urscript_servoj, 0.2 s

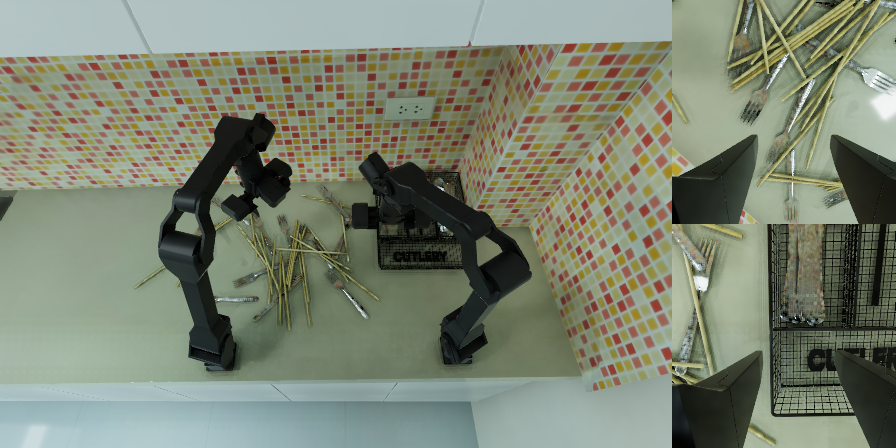R joints 30 93 73 -60 7 31, 292 -140 115, 20 -3 -98, -4 -100 3, 49. L joints -16 109 104 -87 2 113, 331 176 166, -5 -3 -100, -78 63 2, 49. Camera -192 -15 896, 54 1 -84, -2 -100 -3
servoj([0.5192, 1.6250, 1.2692, -1.0516, 0.1278, 0.5423]) # right
rq_move(111) # right
servoj([-0.2869, 1.9057, 1.8200, -1.5251, 0.0374, 1.9672]) # left
rq_move(108) # left

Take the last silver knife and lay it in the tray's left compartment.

servoj([0.5651, 1.5713, 1.2677, -1.1129, 0.1335, 0.5894]) # right
rq_move(108) # right
rq_move(106) # left
